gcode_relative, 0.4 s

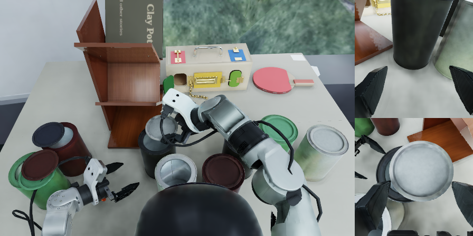R 402 52 170, 27 66 -70, 92 -39 -1, 79. L 320 170 74, 61 -75 -26, -75 -65 11, 81. Camera 7 7 674, 65 4 -76, 3 -100 -3

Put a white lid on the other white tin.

T1 G91 G1 X-14.0 Y-6.5 Z3.1 A-0.1 B-0.1 C-0.1 S74.5
